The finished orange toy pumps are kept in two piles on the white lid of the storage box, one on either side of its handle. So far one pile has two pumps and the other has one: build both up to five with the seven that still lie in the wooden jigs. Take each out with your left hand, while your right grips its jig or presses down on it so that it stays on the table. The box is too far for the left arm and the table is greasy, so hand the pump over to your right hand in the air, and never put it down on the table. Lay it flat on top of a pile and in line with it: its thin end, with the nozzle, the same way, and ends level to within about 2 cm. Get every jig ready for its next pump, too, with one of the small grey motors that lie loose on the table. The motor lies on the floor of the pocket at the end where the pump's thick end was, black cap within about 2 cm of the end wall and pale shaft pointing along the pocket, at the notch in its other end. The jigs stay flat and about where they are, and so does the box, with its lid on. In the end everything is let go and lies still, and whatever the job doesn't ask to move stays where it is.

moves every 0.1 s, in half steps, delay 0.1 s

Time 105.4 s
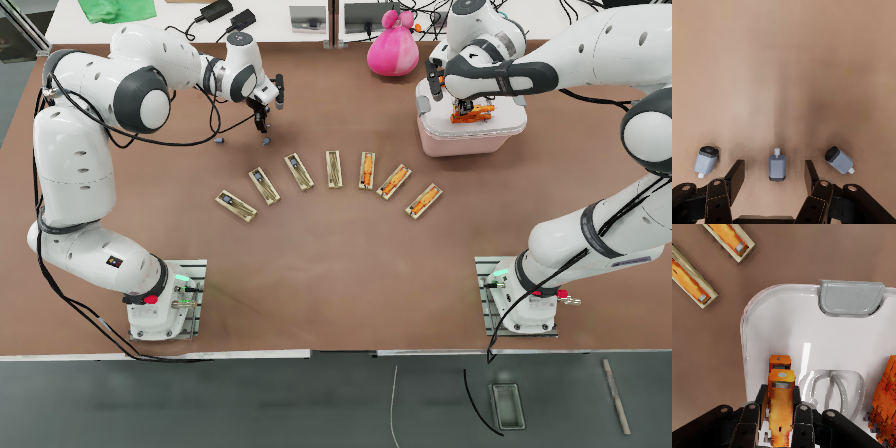C568 R597712428530595503492499600024e626594329 L436759452500600500507500400061e398623364

R502508498 L502510496500490500477
R502512498 L500514496500492500478
R502516498 L500518496500498500494
R500518498 L500518496
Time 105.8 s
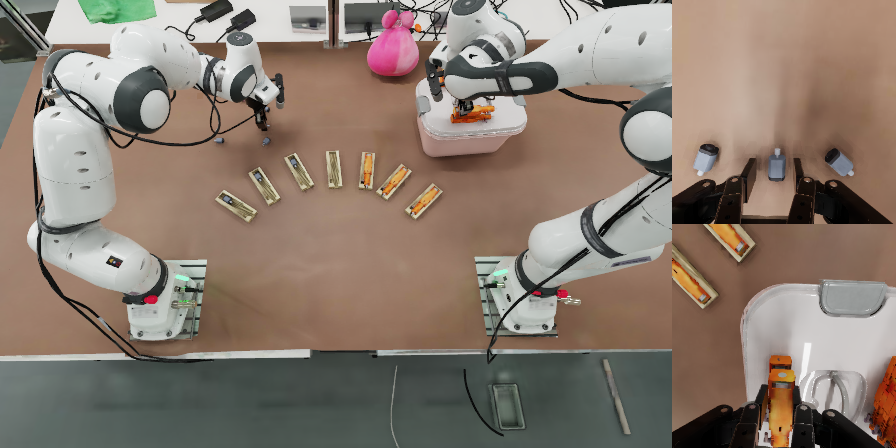C568 R597713428530595503492500600024e626594330 L436759452500600500511500401038e398623364

R500518500 L502518498
R500514500 L502514498
R498510502 L502510500
R498506502 L504510500502500500462
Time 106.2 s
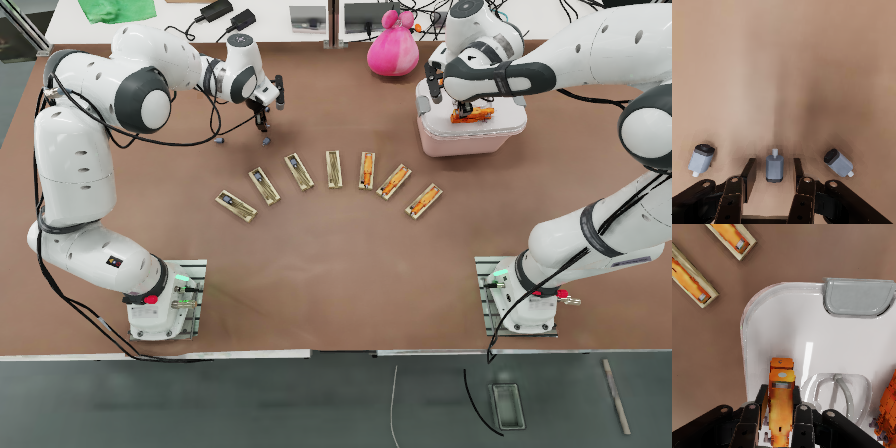C568 R598715428530595502492501600024e626594331 L436760451500600499511499401038e398624364

R498504502 L504510500502500500462
R498504502502500502529 L504508500502500500463
R498504502502500502529 L504506500502500500479
R498502502502500502529 L502504502502500500483
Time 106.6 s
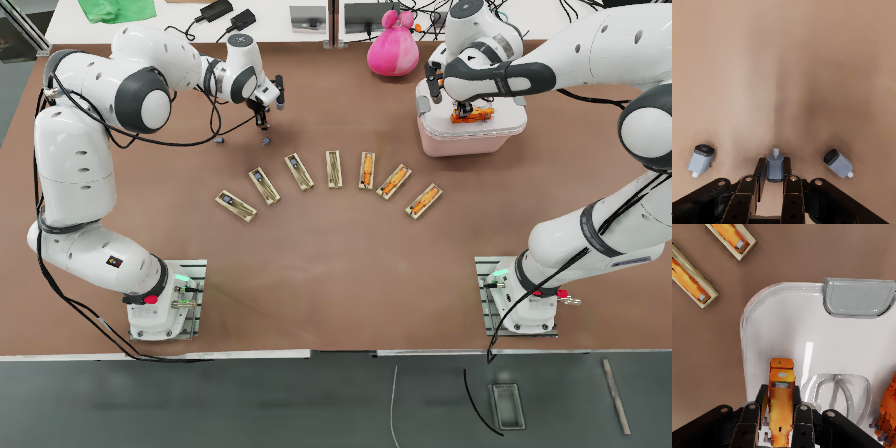C568 R597715428530595502492501600032e626595331 L436760451500600499511499401017e398624364

R498502500502500502520 L502502502502500500483
R498488498500500502508 L500480502502500500483
R500472496 L500458502
R500436496 L506422498502506500490
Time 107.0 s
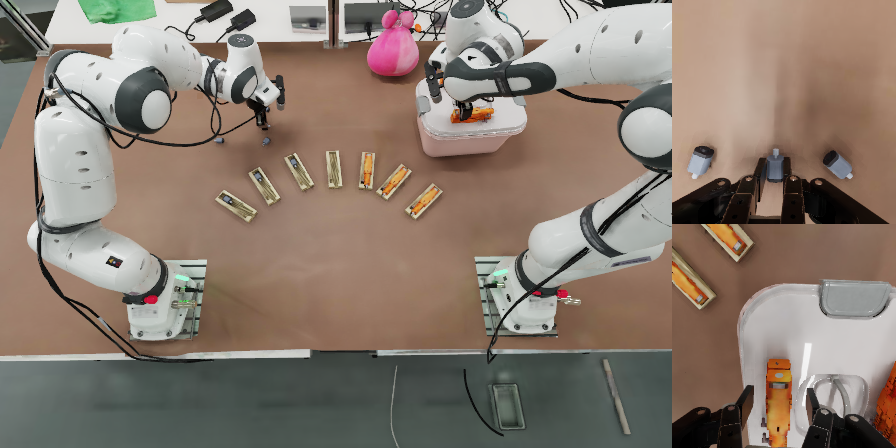C568 R597714429530595503492500600053e626594330 L436760451500600500511500401017e398622363

R500402494 L511392493500510500490
R501396490 L547396464498538500490
R499404484 L581414440498566500490
R498438480 L625454411498598500490
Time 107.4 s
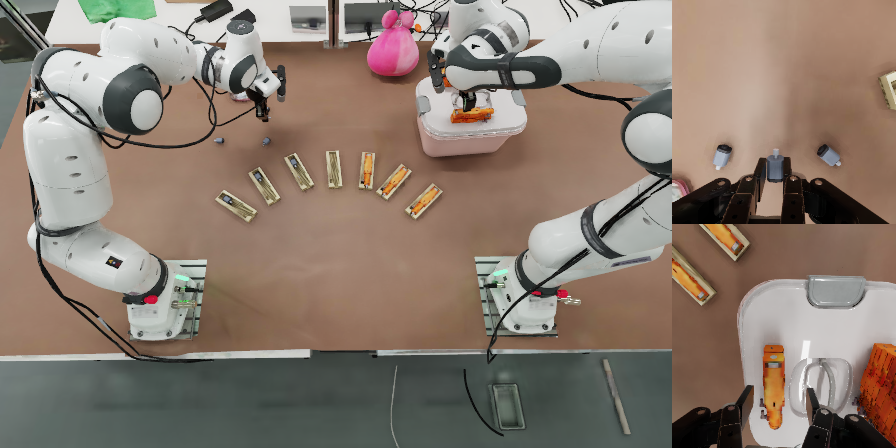C568 R598703431531595504493497600053e626594328 L442746451500600501498501400017e398618359

R496472478494496504500 L653488391496618502490
R496490480494496504500 L659504386496626502490
R496496480492498503500 L655506392496626502490
R498496480492498503500 L648504403496624502490
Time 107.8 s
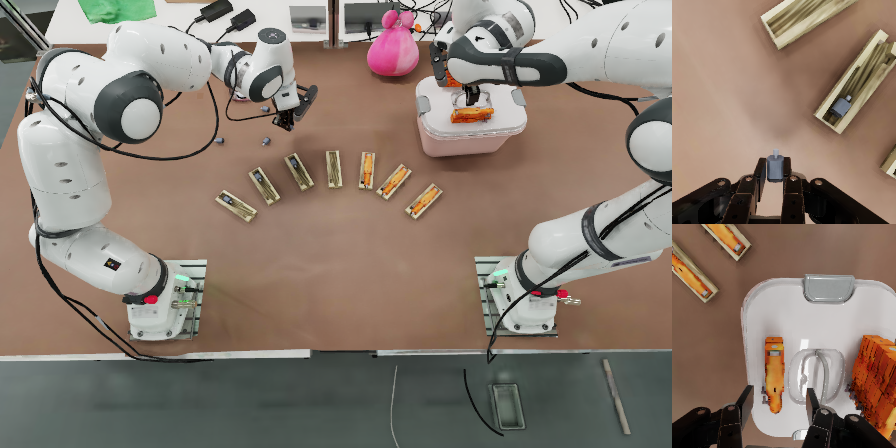C568 R598700431531595505493497600053e626593325 L464744436500600501447501415017e402616355

R498496480492498503500 L645502413498622502490
R498496480492498503500 L640508425498616502490
R496496480492498503500 L640512433496610502490
R497494484494498504500 L610530452496586502490
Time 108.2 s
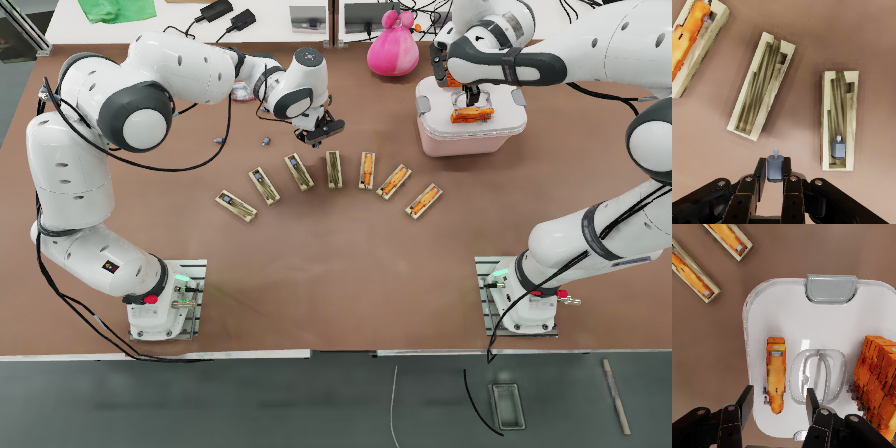C568 R597701429530595503493499600053e626593325 L489745419500600502405500468017e408619354

R497492490 L583542470496564500490
R500492494 L543548493496536500490
R500492496 L515546509496516500490
R500492498 L505530516496506498490
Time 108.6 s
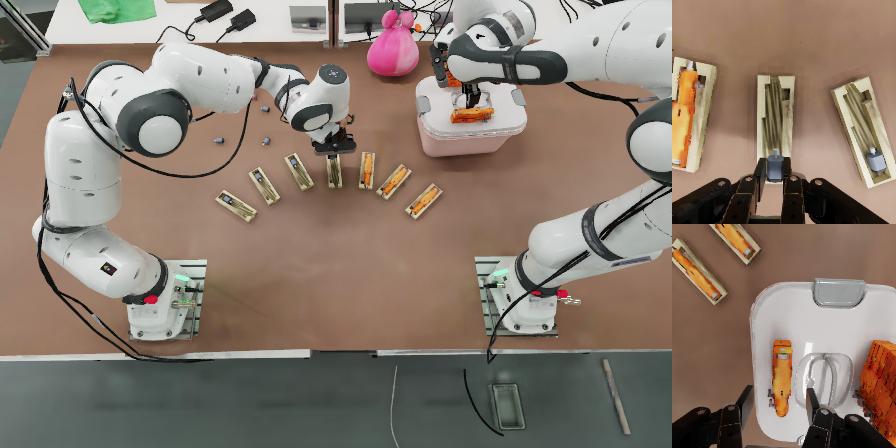C568 R597701428529596502492500600053e626593325 L498751413499600501400499491017e413623355

R500496498 L503516518e496520522
L505510518
L507510517
L511510511
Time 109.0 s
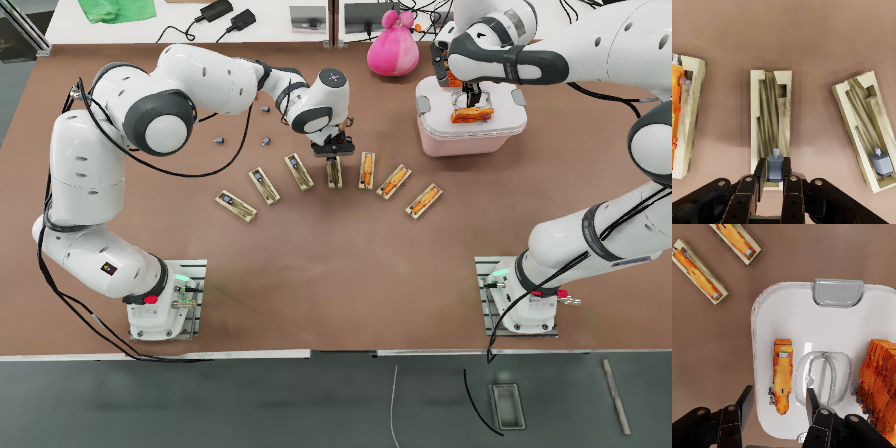C568 R597700428529596502492500600053e626593324 L496754414498600501400498491017e413625357

L513510509
L513506507
L513502507
L513500509
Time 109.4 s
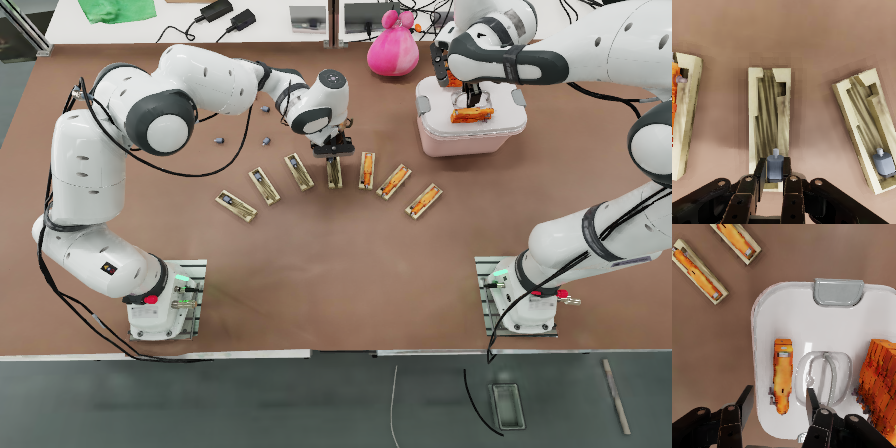C568 R597700428529596502492500600053e626593324 L497755414498600501400498491018e413626358

L513500509
L510500507
L506502504
L502502502
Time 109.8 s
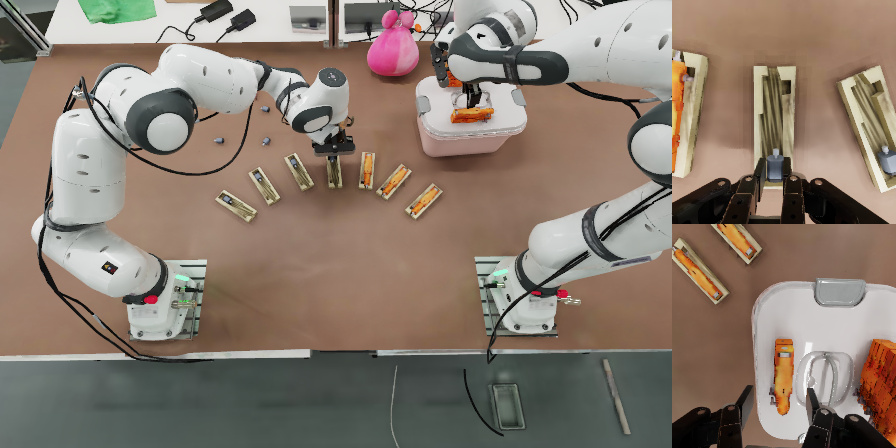C568 R597700428529596502492500600053e626593324 L498755415500600500400500492018e413627359

hold
hold
hold
hold
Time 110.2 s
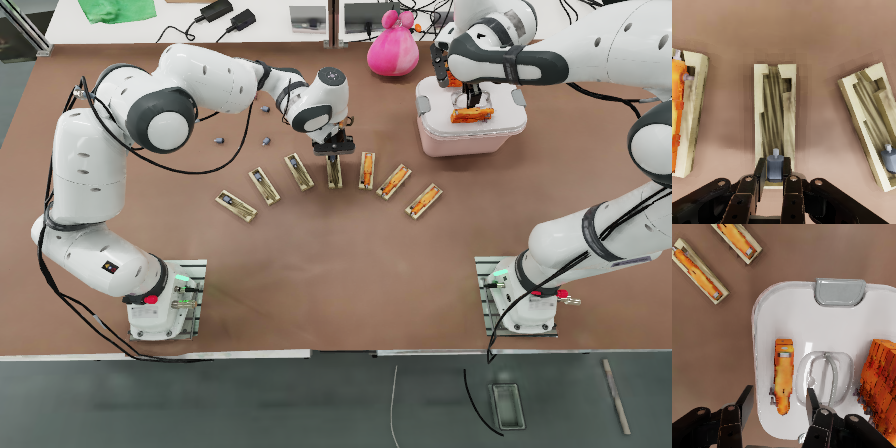C568 R597700428529596502492500600053e626593324 L498755416501600499400500493018e413627359

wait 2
R494500502500504500500 L502498506
R488500501500510500500 L505498512
R470500500498522500500 L505500514
R454500498498534500500 L505504512
R440500499496542500526 L500512506
R432502503494546500526 L498516502
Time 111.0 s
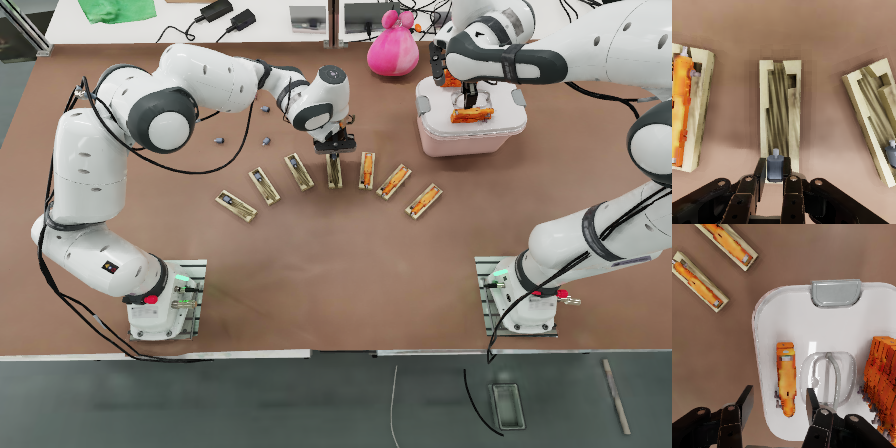C568 R595699426529596500502500600053e626593325 L499755417501600500400501493018e413628359

R429506507492546499525 L496518502
R431508509490546499513 L496516502
R433508509490546499500 L498510504
R433508509490546499500 L498504504
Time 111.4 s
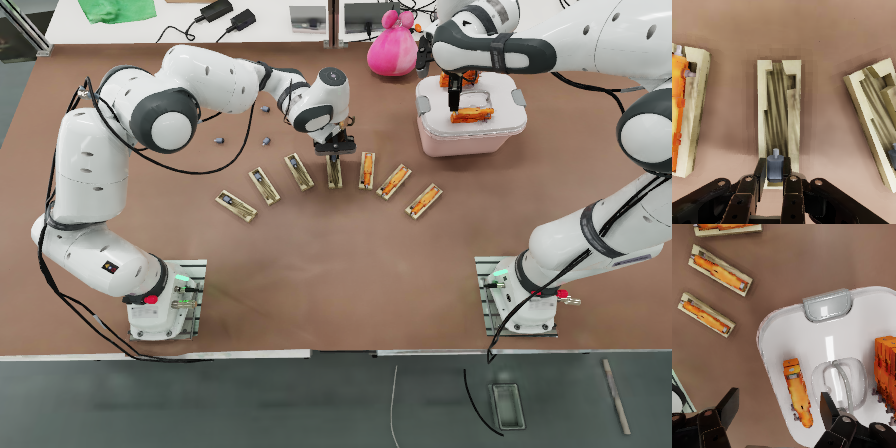C568 R585699425528596491526502597078e624595332 L499757416501600499400501493018e413629360

R433506507492546497500 L500500506
R433506507492544497500 L500500506
R433504505492544497500 L498502504502498502514
R435504505490546497500 L498502504502498502512
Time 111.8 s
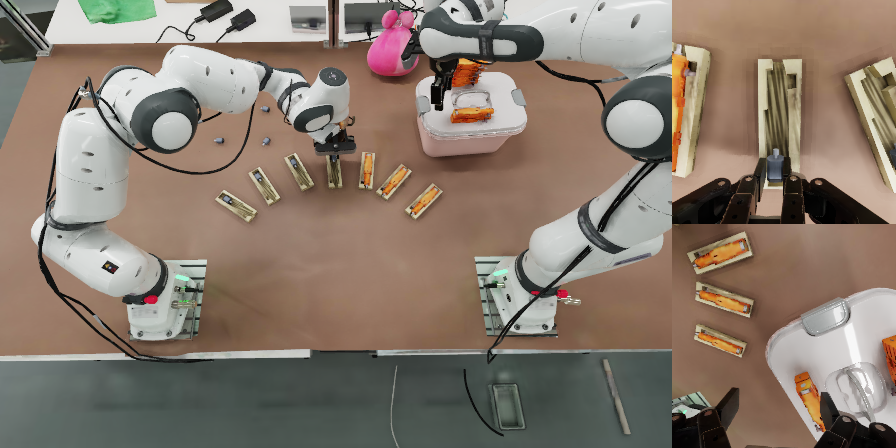C568 R577699425525595483546504589078e622598339 L499757417501600499400501493018e413629360

R435504505490546497500 L498502504502498502512
R435506505490546495500 L498502504502498502505
R435506507492546495500 L498482502
R435506505492546495500 L500462502
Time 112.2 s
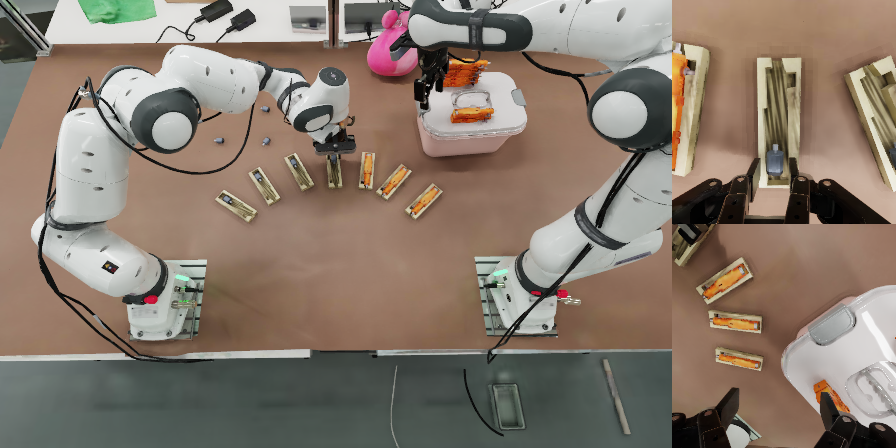C568 R568699424521595475564506577078e620601345 L499757417501600499400501492029e413629360

R437506505490546495500 L502442498
R439504505490546495500 L503424492504500502500
R439504505490546495500 L532440472518506501540
R439506507490544493500 L562462455530512500540
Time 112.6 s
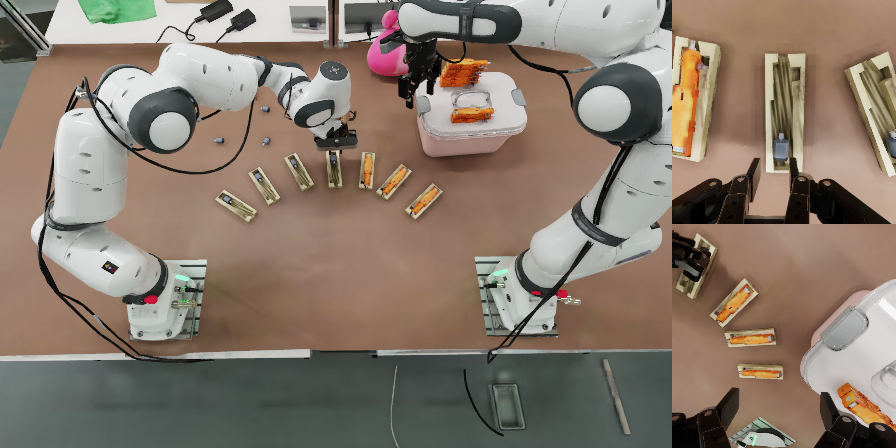C568 R560699423516594469579507561078e618605351 L502750419502600503400502494030e415628357

R439506505490544493500 L602484432548518500540
R439506505490546493500 L629496418560524499531
R439508505490546493500 L624498421560522499519
R441510505491546491500 L612494432554520498506
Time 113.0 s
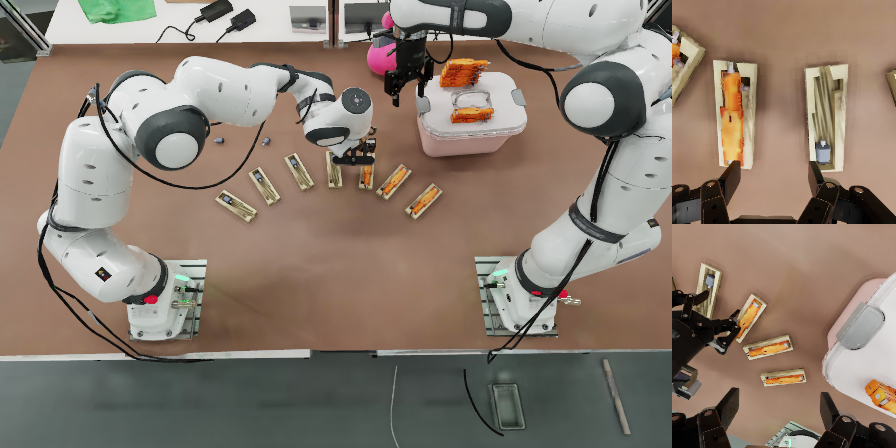C568 R551699422510593464590507542078e615608355 L520748410504595531400502507073e423627349

R441536505491544491500 L571496461538512499500
R441562505491544491500 L541496491522506498500
R442606503491546491500 L511502515508500497500
R439642507493546491500 L492506525500496498500
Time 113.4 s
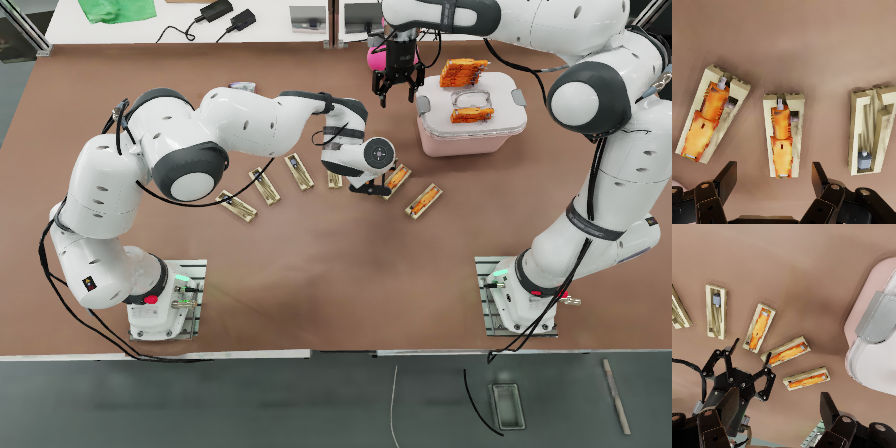C568 R544705422505591459597505523078e612613359 L530748402506589546401499514074e431628339

R439662505493546491500 L490528523
R440670501493546491500 L495548514
R444664500493542491500 L500556506
R450656500492540493500 L504556504
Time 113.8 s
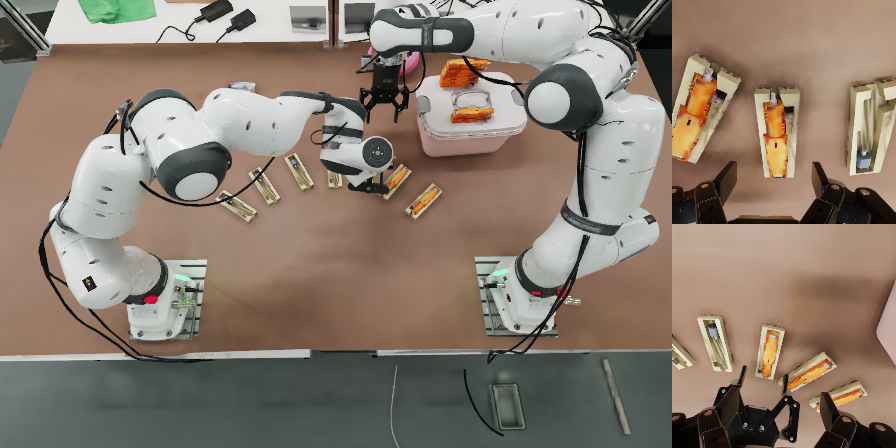C568 R535728422498590456600502501078e607621366 L528752405505589545401499513074e432630340

R462636499494532494500 L506534504
R472622500496524496500 L506510504
R483604491496514496500 L506496504
R487592481498508498500 L504490504
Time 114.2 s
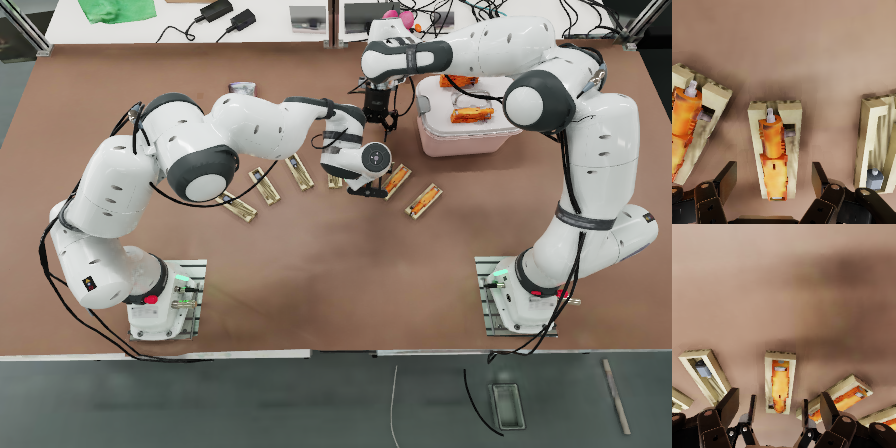C568 R531747421495589455599501490078e604629370 L528757405505589545401499513074e433633342

R492572477 L502492502
R494558473 L500494502
R497538482 L498496500
R499524492 L498496500
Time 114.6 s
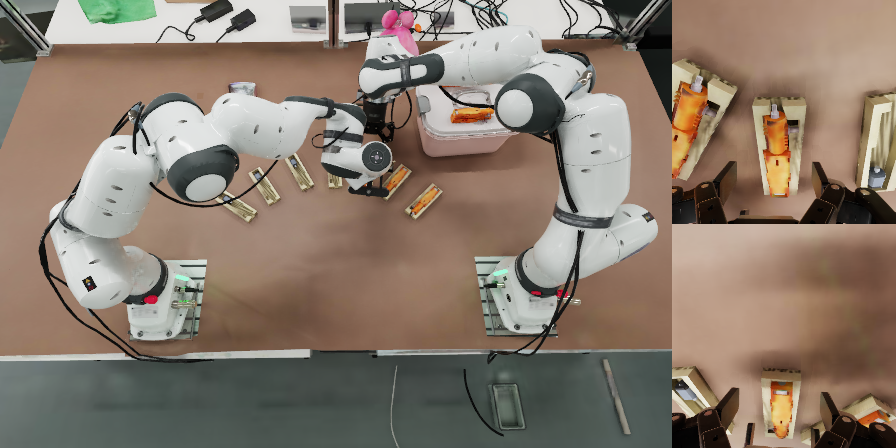C568 R530756418495589455599501490078e602633372 L529756405505589545401500512074e433633342

R498524496 L496496500
R498528498 L496496500
R496526498 L496498500
R496522496 L496498498
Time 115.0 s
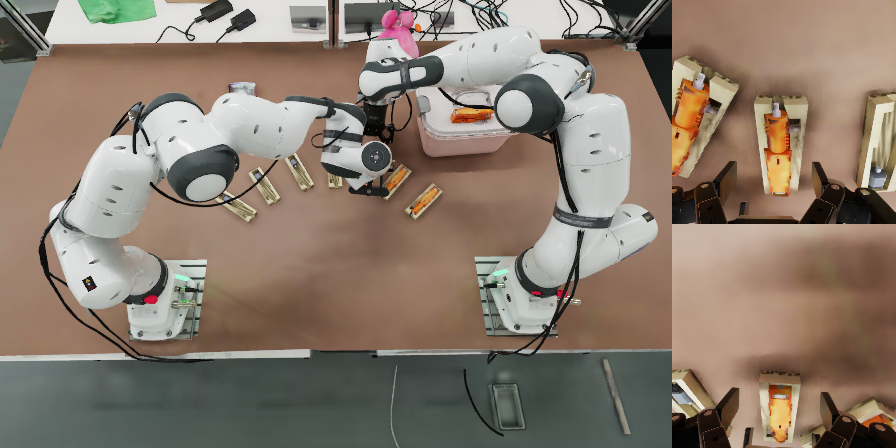C568 R530757418494589455599501489078e602633372 L529756405506589545401500512074e433633342

R496518496 L496498498
R496516498 L496498498
R496516498 L496498498
R496516498 L494500498
R496514498 L494500498
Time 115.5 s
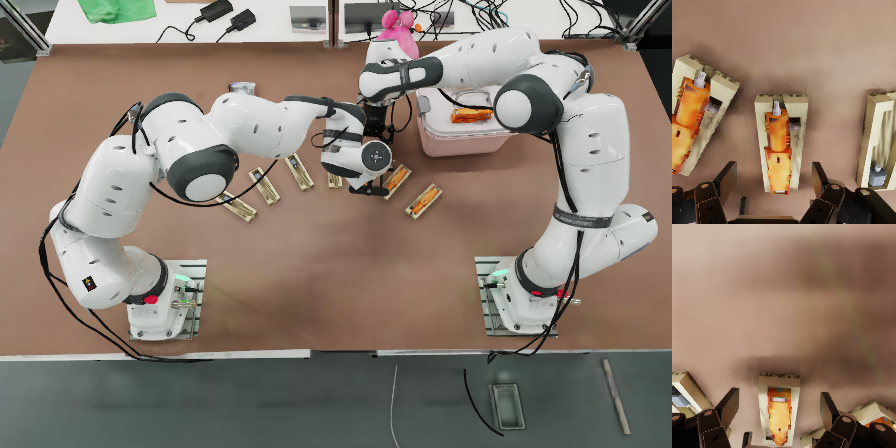C568 R531758418495589455599501489078e602633372 L529756406506589545401500512074e433633342

R496510498 L496500498
R496506500
R496500502
R498498504
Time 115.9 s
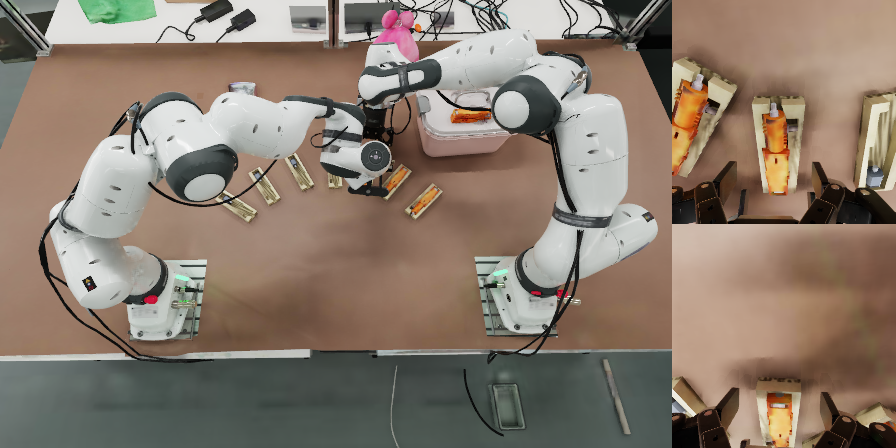C568 R530760417495589455599500488078e602634373 L528756405506589545401500512074e433632341

R498496504
R498498504
hold
hold
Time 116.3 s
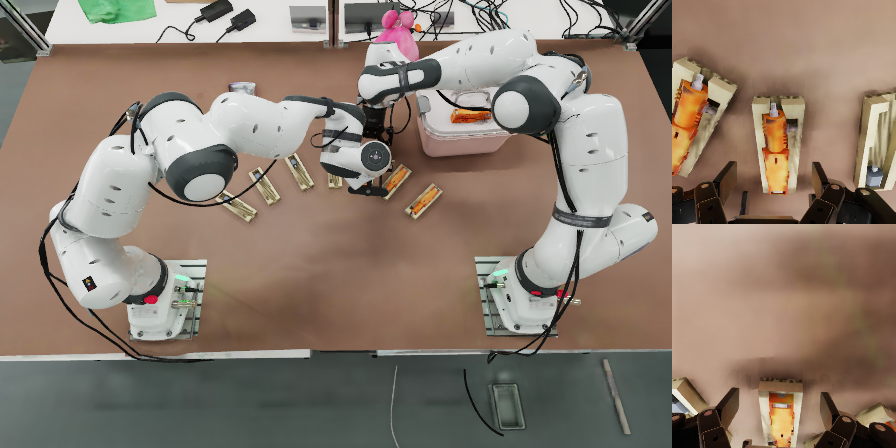C568 R530759418494589455599500487078e602634373 L528756405506589545401500512074e433632341

hold
hold
hold
hold
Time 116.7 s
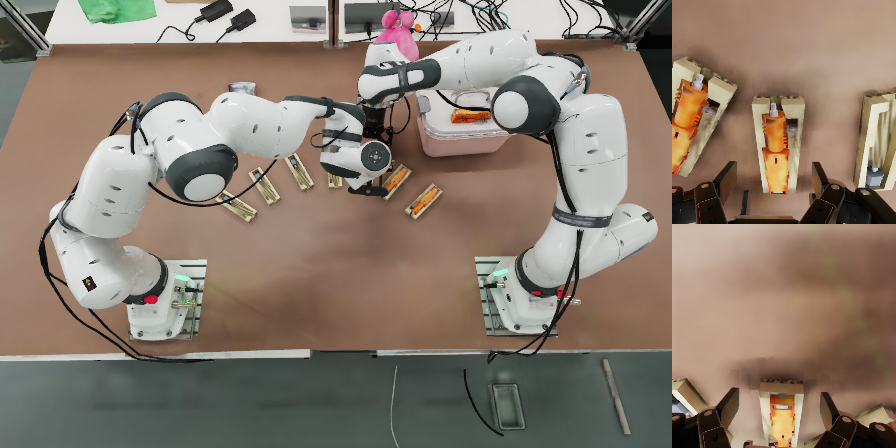C568 R530760418494589455599500487078e602635373 L528756405506589545401500512074e433632341

R502498498
R502498498
R502496498 L500500500500500500462
R502496498 L498500500500500500462
R502496498500498498460 L498504500500500500463
R502498498500498500460 L498508500500500500479
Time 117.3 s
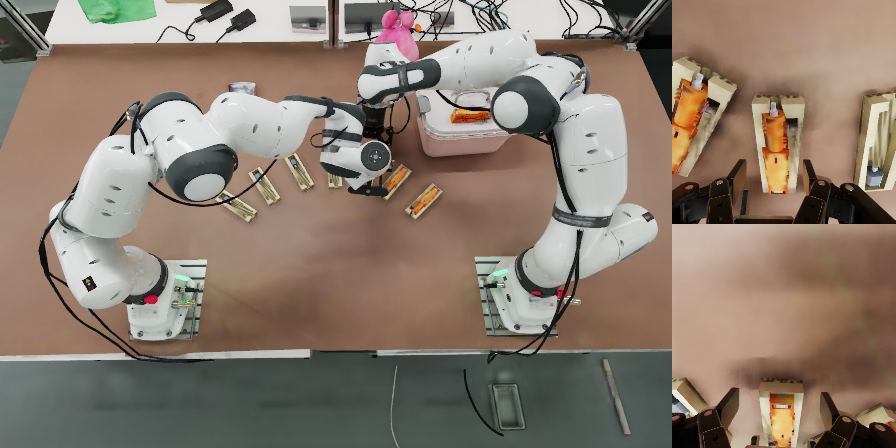C568 R530759418494589455599500488078e602635373 L528756405506589545401500512042e433632341

R502498500500498500460 L498510500500500500494
R502498500500498500460 L500512500
R502498500500498500460 L502512500
R502500500500498500460 L502514502
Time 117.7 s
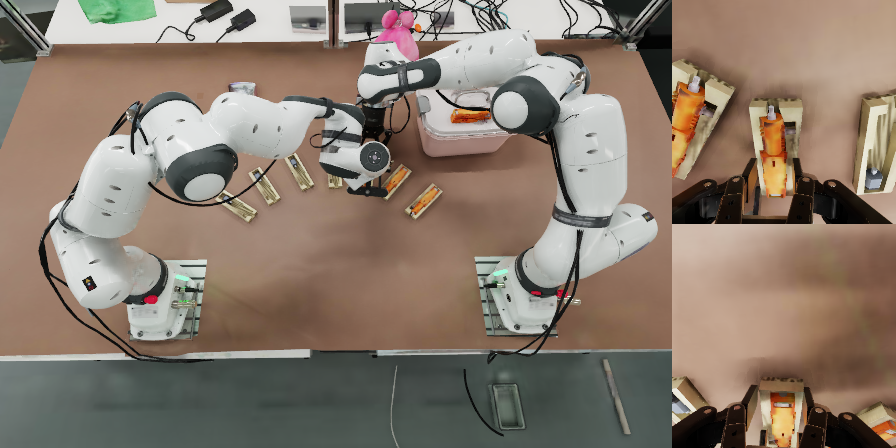C568 R530759418495589454599500488045e602635373 L528756405505589545401500512036e433632342

R502500500500498500460 L504516502
R502500500500498500460 L504518502
L504520502
L504522502
L504522502
L504522502
L504514502500500500464
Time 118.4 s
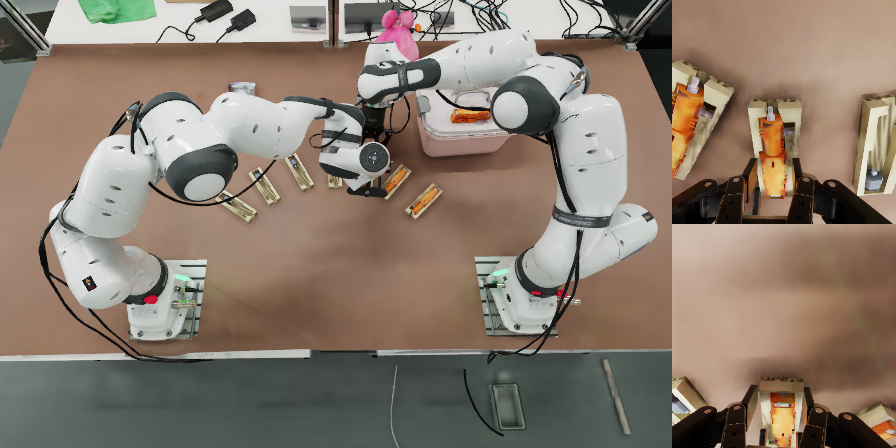C568 R530759418495589454599500488045e602635373 L528756405506589545401500512036e433632342

L504504502500500500464
L504506502500500500465
L500508502500500502476
L500500502500500502476
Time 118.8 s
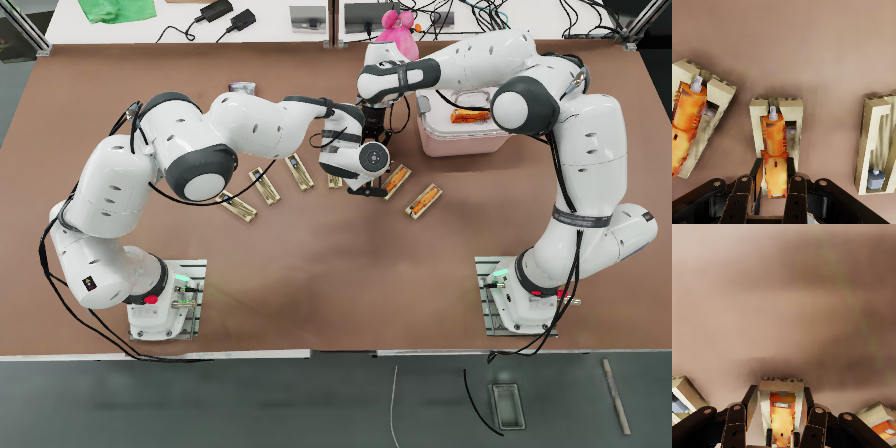C568 R530759418495589454599500488045e601635373 L528756405507589545401501512024e433632341

L500490502500500502476
L500466502
L500440502
L498442502
R500504500 L498448500
R498504500 L494466496
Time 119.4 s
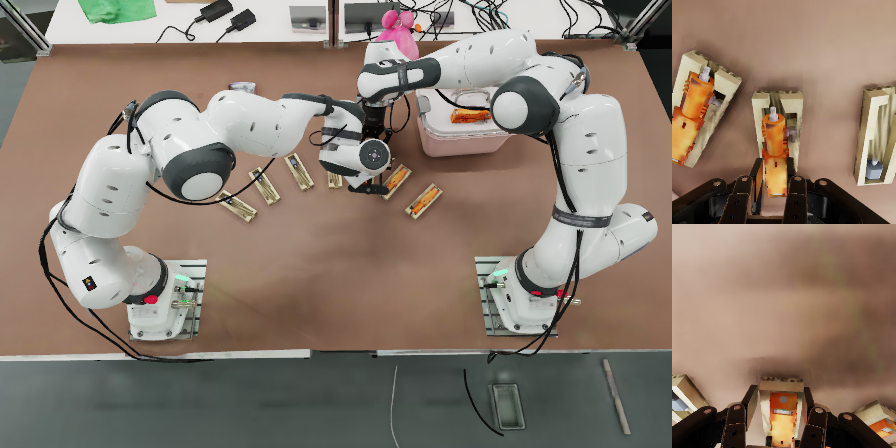C568 R530759418495589454599499489045e601635373 L529751406508588546401503512024e432631341

R498504500 L491484491496500506490
R498502500502502500516 L489494489496500506490
R498502500502502500516 L491496489496500506490
R498500500502502500516 L493486489496500506490
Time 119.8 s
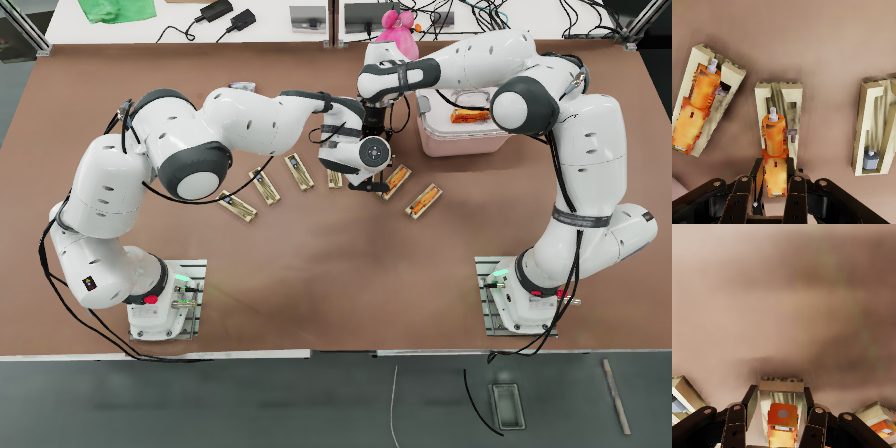C568 R530759418496589454599499489049e601635373 L529750406508588547401503512024e431629341

R498500500502502500511 L493476491496500506490
R498488498 L493460491496500506490
R498476494 L493444491496500506490
R501442486500500500500 L493440489496500506490
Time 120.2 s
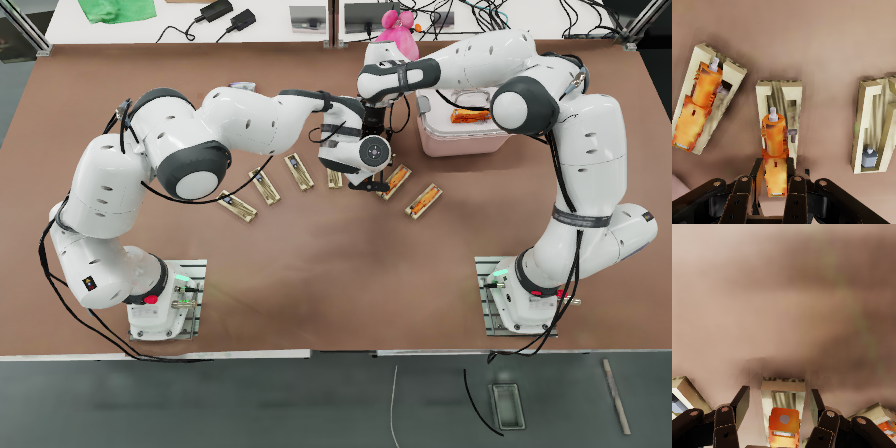C568 R530759418495589454599500489060e602634372 L529747407508588547401503511024e430628340

R504408478 L491442487494500506490
R506392472498498498500 L487460485494500506490
R510388469 L487474485494502506490
R512418473 L487488485493502508490
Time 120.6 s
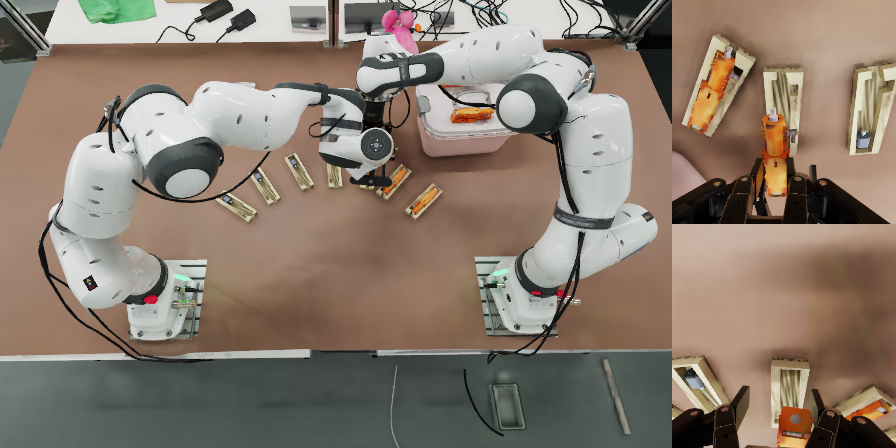C568 R528748417496589455600500492060e602630370 L530741407508587548401503511024e429625340

R514452477 L487496485491502507490
R514480481496506498500 L489496485491500507490
R511496483494506500500 L491496487494500506490
R509498487494506500500 L493494487494500506490
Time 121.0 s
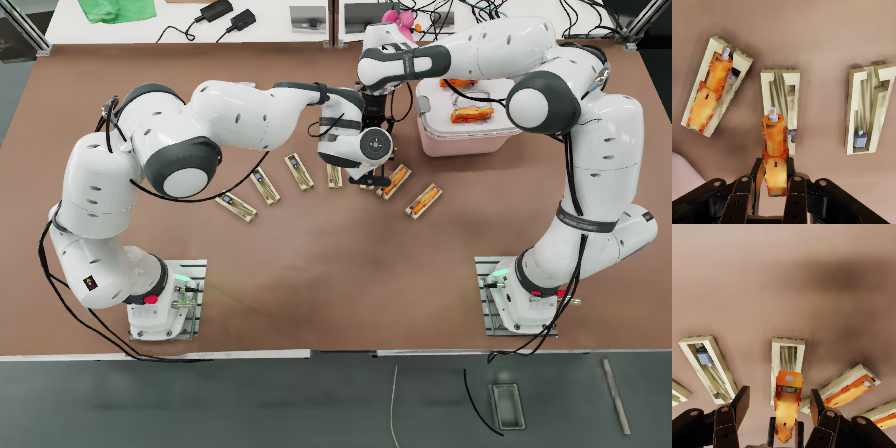C568 R529743415497590456600499493060e603625367 L529741407508588547401503512024e428625339

R505494492496506500500 L493494487494500506490
R502492494496506502500 L493492487494500506490
R502490496496506502500 L493492487494500506490
R502490496496506502500 L495492490494500504490
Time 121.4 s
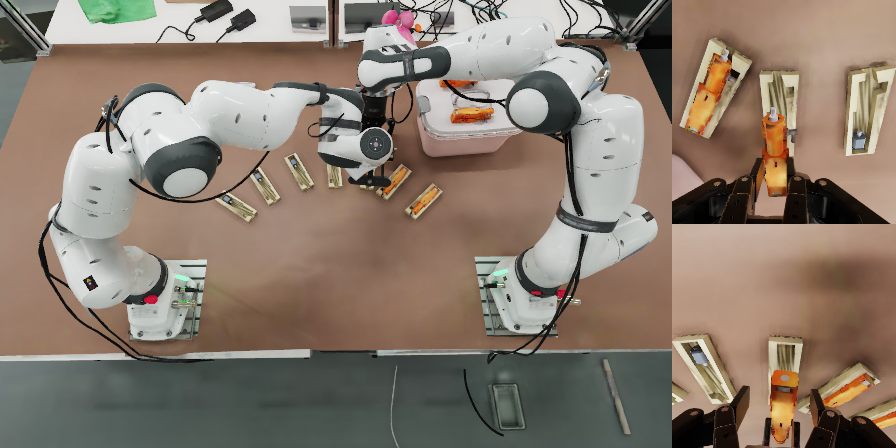C568 R530744414498589455600499493060e604625367 L529741406507588546401502511024e428625339

R502490496496506502500 L496492494
R500490496496506502500 L498494498
R500492494
R500492494
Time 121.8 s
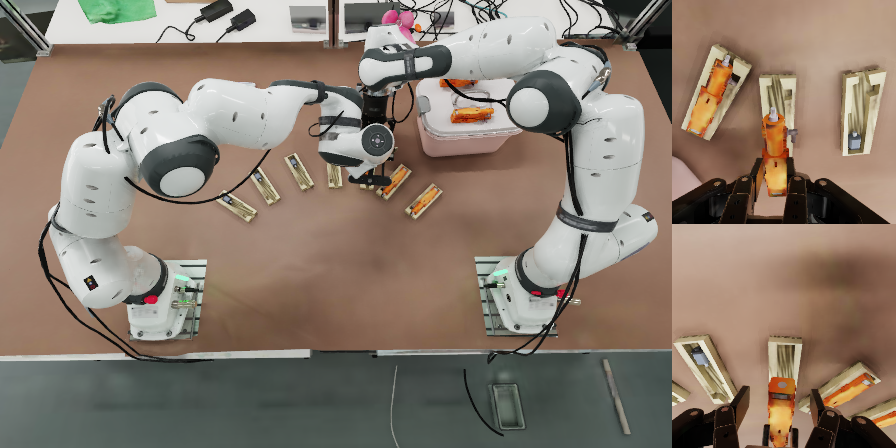C568 R530743415496589455600500491060e604625367 L528740405506589545401501511024e428624339

R501494492
R502494494
R502494496
R502496498
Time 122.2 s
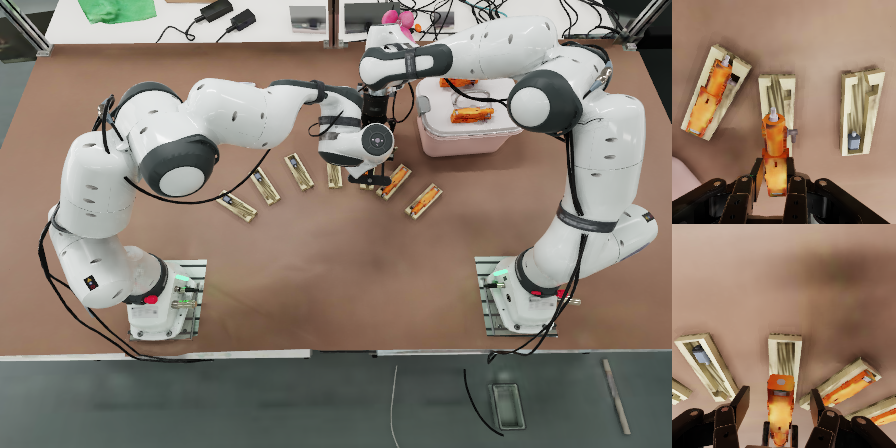C568 R530743414496589454599500490060e604625367 L528740405506589545401501511024e427624339

hold
hold
hold
hold
R498502500500500500460
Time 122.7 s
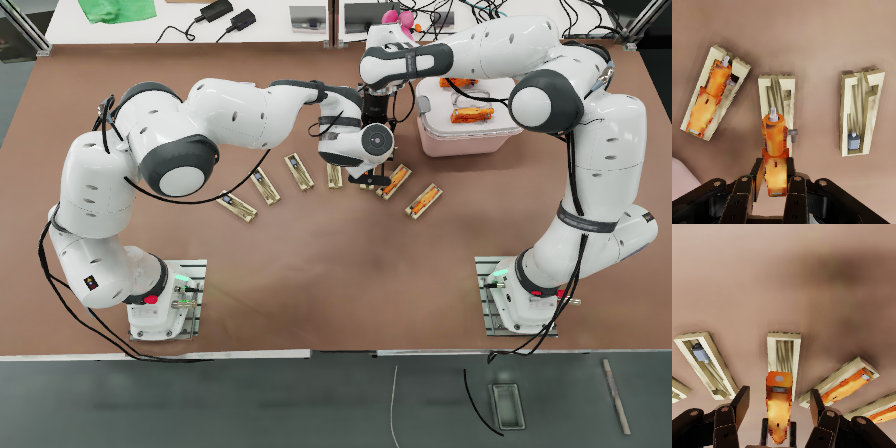C568 R530742414496589454600500490060e604625367 L528740405506589545401501511024e427624339

R498500500500500500460
R498500500500500500460
R498502502500500500460
R498502502500500500471
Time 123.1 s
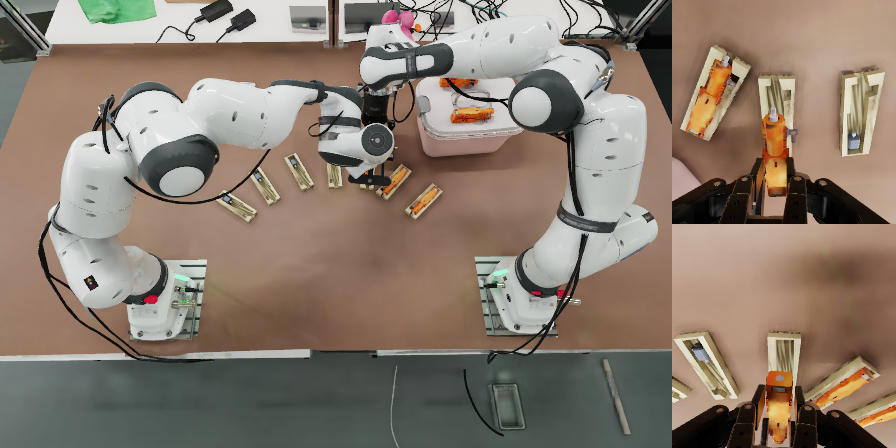C568 R530742414495589454599500490024e604625367 L528740405506589544401501512024e427624339

R502502502500500498477
R502502502500500498477 L500502502502500500521
R502502502500500498477 L500502502502500500521
L498502502502500500521
